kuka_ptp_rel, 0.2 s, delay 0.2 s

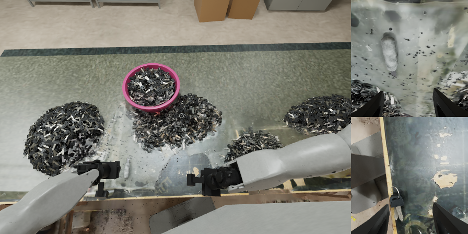R joints -31 -57 97 119 -47 -45 -17, 217 -111 91, 10 27 -96, 92 -40 -1, 50. L joints 41 61 -89 -104 -87 -32 31, 417 241 101, 21 -13 -97, 36 93 -5, 57. Torso joints -54. Base. Head -20 63. Camera 179 33 897, 43 -16 -89, -35 -94 0

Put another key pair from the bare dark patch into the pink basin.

R: PTP_REL {A1 1.04, A2 0.30, A3 0.33, A4 -1.38, A5 -0.14, A6 -1.81, A7 -0.74}
R: GRIP(50.8)
L: GRIP(57.4)
